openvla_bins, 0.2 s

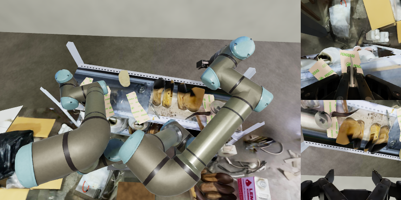R 302 -171 846, -2 1 100, -100 0 -2, 88. L -428 32 1061, -1 48 88, -94 -30 15, 8. Camera 1605, 2 -48 -88

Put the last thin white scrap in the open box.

128 128 128 128 128 128 255 87 150 123 128 125 122 0
